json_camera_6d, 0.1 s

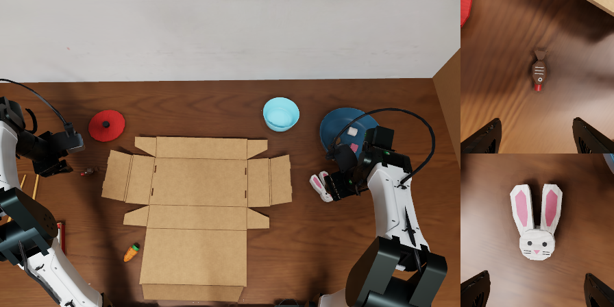R 301 89 833, -7 26 96, 94 -31 15, 66. L -463 25 851, 19 33 92, 43 82 -38, 51. Camera 896, 1 -41 -91
{"right": {"position": [0.301, 0.089, 0.833], "rotation": [-0.333, -0.916, 0.225, 0.941, -0.306, 0.147], "gripper": 0.066}, "left": {"position": [-0.463, 0.025, 0.851], "rotation": [0.881, -0.473, -0.010, 0.435, 0.816, -0.380], "gripper": 0.051}}

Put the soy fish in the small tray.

{"right": {"position": [0.301, 0.089, 0.833], "rotation": [-0.333, -0.916, 0.225, 0.941, -0.306, 0.147], "gripper": 0.067}, "left": {"position": [-0.454, 0.021, 0.852], "rotation": [0.903, -0.421, -0.090, 0.359, 0.852, -0.382], "gripper": 0.052}}
